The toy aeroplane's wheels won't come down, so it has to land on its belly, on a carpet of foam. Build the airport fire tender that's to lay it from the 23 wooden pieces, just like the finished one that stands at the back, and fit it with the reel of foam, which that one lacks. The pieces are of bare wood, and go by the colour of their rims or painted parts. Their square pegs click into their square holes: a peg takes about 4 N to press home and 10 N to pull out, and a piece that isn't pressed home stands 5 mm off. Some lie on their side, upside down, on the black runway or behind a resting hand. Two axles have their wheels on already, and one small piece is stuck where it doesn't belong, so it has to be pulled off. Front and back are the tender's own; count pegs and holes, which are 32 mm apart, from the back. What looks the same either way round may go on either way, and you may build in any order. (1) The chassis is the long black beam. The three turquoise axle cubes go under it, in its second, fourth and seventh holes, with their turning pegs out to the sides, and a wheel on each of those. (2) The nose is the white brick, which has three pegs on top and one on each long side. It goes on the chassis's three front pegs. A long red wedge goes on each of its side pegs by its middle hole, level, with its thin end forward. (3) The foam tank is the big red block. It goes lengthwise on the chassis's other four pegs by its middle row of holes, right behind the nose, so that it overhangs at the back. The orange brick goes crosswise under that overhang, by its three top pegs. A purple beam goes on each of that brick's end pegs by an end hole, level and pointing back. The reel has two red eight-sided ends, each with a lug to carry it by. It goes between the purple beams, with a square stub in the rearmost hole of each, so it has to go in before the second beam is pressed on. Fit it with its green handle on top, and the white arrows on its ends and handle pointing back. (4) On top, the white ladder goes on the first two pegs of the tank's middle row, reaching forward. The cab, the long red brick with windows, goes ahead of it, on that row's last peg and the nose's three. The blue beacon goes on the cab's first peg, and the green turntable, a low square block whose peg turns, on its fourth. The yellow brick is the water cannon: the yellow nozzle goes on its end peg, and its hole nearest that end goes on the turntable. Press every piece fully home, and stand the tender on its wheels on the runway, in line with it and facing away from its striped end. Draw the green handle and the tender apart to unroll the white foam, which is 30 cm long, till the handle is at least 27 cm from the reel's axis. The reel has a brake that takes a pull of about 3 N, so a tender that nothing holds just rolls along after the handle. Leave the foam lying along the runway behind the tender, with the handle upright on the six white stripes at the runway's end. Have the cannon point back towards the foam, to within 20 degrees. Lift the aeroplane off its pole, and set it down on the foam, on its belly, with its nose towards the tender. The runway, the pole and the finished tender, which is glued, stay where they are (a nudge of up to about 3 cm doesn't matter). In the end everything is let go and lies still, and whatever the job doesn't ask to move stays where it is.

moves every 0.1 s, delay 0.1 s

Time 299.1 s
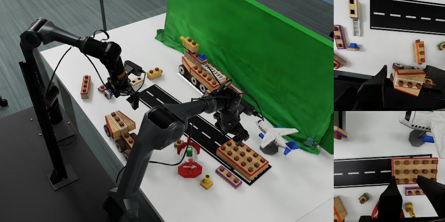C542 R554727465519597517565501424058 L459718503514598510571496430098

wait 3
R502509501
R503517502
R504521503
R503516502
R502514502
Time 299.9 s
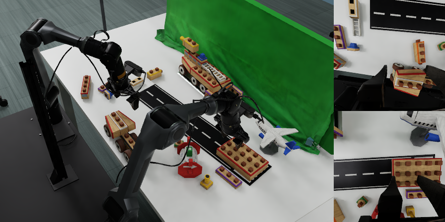C542 R555731466519597517565501424058 L459718503514599510571496430098

R502513502
R502513503
R502513502
R502512502
R502512502
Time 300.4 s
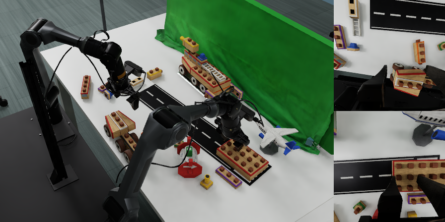C542 R556735466519597517565501424058 L459718503514599510571496430098

R501512502
R501509501
R500506501
R499504501
R499503501
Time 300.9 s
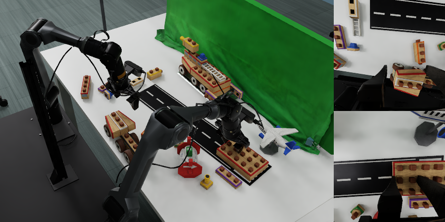C542 R556738467519597517565501424058 L459718503514599510571496430098

R499503500
R499503500500500500460
R499502500500500500460
R500501501500500500460
R500501501500500500460
R500501501500500500460
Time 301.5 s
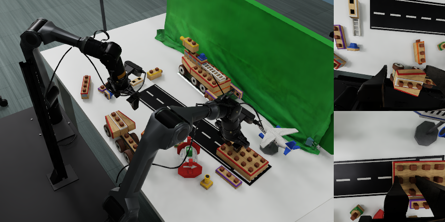C542 R556738467519597517565501424045 L459718503514599510571496430098

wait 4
R500489500
R500478499
R499473486500503500490
R500469473501505499490
R501468463502507498490
R501469457502508498490
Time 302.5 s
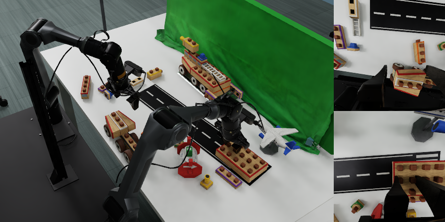C542 R555735462517597515563500422045 L459718503514599510571496430098

R499472456502509498490
R496474457502509497490
R494476458502508497490
R493477459502508496490
R492479459502508496490
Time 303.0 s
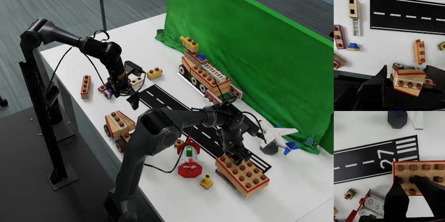C542 R553729444518598512553501415045 L459718503514599510571496430098

R490481459502509496490
R488483459502509496490
R486484460502509497490
R492485473501505496490
R490488475501505496490
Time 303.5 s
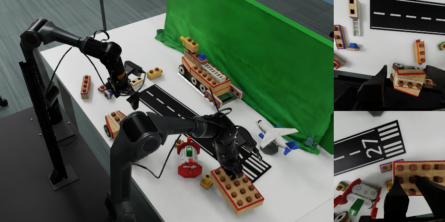C542 R547727427519598510542501409045 L459718503514599510571496430098

R487490473502506496490
R490491477501505496490
R491496479501505497490
R493499482501504496490
R494500482501504496490
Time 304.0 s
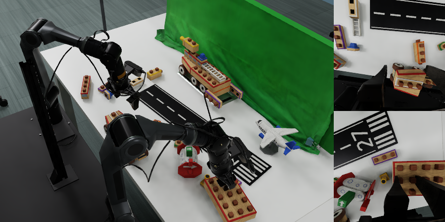C542 R541728418520598509536501407045 L459718503514599510571496430098

R497497487501503496490
R501498493501502496490
R504499497501501496490
R504500499501500496490
R504501499501500497490
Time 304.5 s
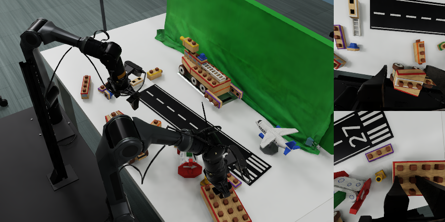C542 R539731414521597508533501406045 L459718503514599510571496430098

R504502499
R504503499
R504504499
R503502499
R503499499
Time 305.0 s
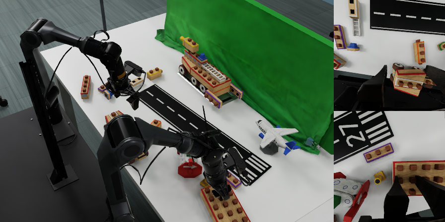C542 R539734414522597508533501406045 L459718503514599510571496430098

R504496499
R504495499
R504495499
R503495500
R503496501
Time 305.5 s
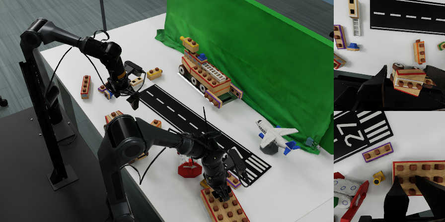C542 R539735413522597508533501406045 L459718503514599510571496430098

R503496501
R503496501
R502496501
R502497501
R501497500
R501498500
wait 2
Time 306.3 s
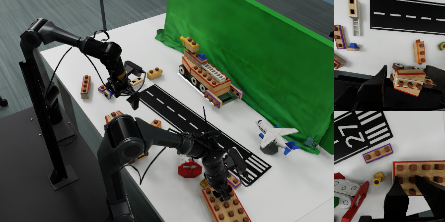C542 R540734413523597509533501406045 L459718503514599510571496430098

hold
R500504500
R500508500
R499510500
R497514499
R495515498
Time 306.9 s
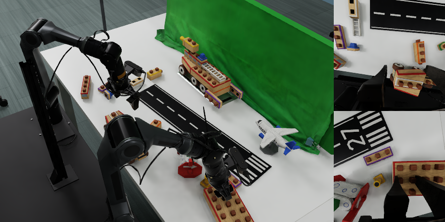C542 R541734414526596510533501406045 L459718503514599510571496430098

R495516498499500503490
R495517498499500503490
R495516498499500503490
R494514498499500503490
R494512498499500503490
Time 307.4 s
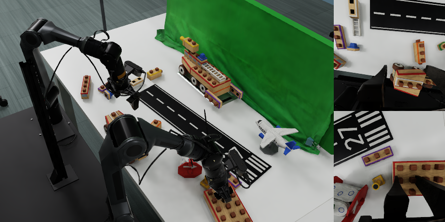C542 R541736414526596510533501406045 L459718503514599510571496430098

R494510498499500503490
R494510498499500503490
R494510498499500504490
R494510498498500504490
R495508498499500503490
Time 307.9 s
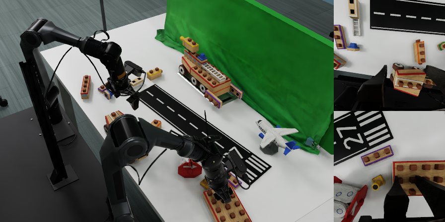C542 R541738414525596510533501406045 L459718503514599510571496430098

R496505498
R497503499
hold
hold
R499501500500500500514
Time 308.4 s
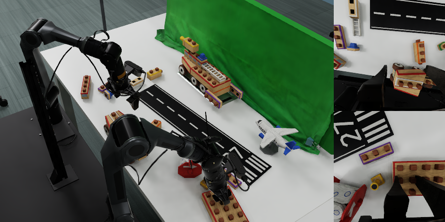C542 R540739414524597509533501406045 L459718503514599510571496430098

R499501500499500500507
hold
hold
hold
hold
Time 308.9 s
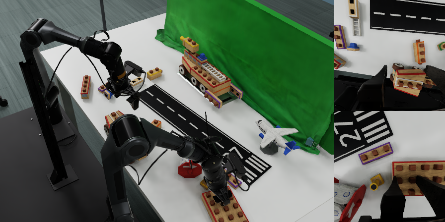C542 R540739413524597509533500406052 L459718503514599510571496430098

hold
hold
hold
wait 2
R498492499 L491498509500497499500
R496484498 L482497517500494499500
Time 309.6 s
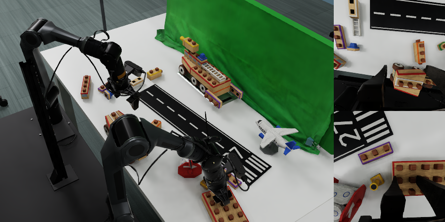C542 R540739413524597508533500406052 L458718504514599510572496431098

R493476498 L466497528500489499500
R494471498501500500500 L455497535499486498500
R495462505501498500500 L455499531499486498500
R495455511501497500500 L461501525499488498500
R494452532501493500500 L476502514499493499500
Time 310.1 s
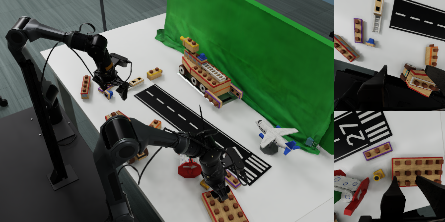C542 R537730413523597508533500406052 L445717515514598511581495442098

R493454549501489501500 L488501506500496500500
R490465563501487501500 L495501501
R487478568500486502500 L496501500
R480492569499486503500 L496501500
R476498568499486503500 L496501500
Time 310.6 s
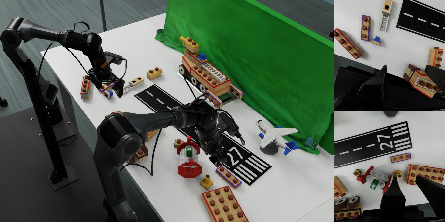C542 R534716436520597513550501413052 L441717517514598512584494446098

R470500566499486503500 L497500500
R467501565498487502500
R461502562498487502500
R458502559498487501500
R453503554499488501500
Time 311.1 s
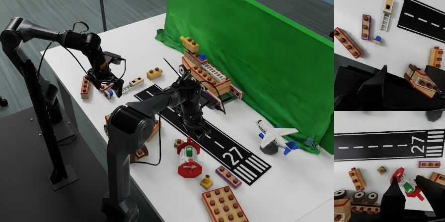C542 R517718467514598515569501428052 L440717517514598512584494447098

R449504551499488501500
R446509547498488501504
R445514544498489501500
R448522537498490501500
R452527532499491500500
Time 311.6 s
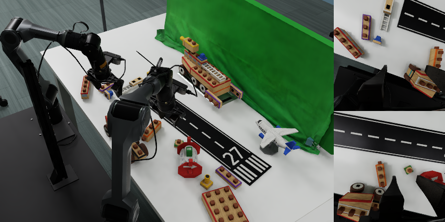C542 R496723484510598514580500440055 L440717517514598512584494447098

R462525526500493500500
R471520521501495500500
R485509514502497500500
R494501509
R500496506
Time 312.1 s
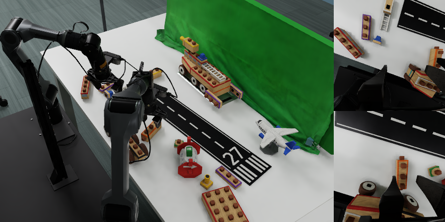C542 R482734491508599513585500448055 L440717517514598512584494446098

R501496504
R501496504
R501496504
R501496503
R501497502
R501498501
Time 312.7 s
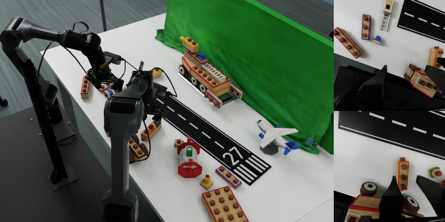C542 R482733492508599514585500448055 L440717517514598512584494446098

R501498501
hold
hold
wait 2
R502509501
R503516502
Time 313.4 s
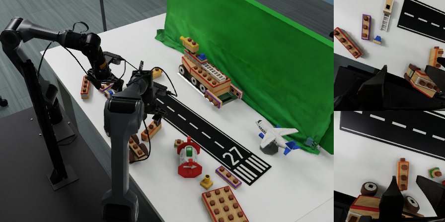C542 R482733493509598515585500448055 L440717517514598512584494446098

R504521503500501499500
R503523500
R502521498
R501518498
R500516498
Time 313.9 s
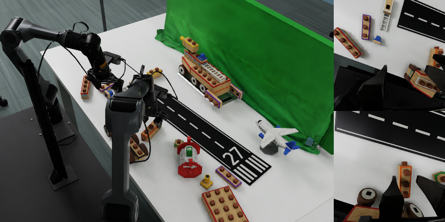C542 R483738495510598517585500448055 L440717517514598512584494446098

R500516497
R501516497
R501515497
R500513496
R500510495
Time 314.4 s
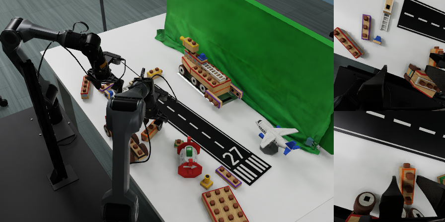C542 R483741496510598517585500448055 L440717517514598512584494446098

R500508495497500501460
R499507495497500501460
R500507495498500501461
R499506496498500501471
R499506496498500501471
